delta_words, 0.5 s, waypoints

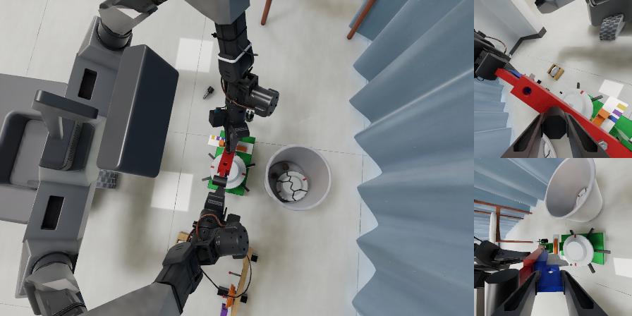R -44 680 21, 18 67 72, -16 74 -65, 28. L -20 700 154, -15 74 -66, -43 55 72, 26. Camera 1080, 0 99 16, 100 0 0

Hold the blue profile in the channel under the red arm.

R close 28 L left 1 down 3 near 1 tipnear 5 cw 28 tipright 24 close 26
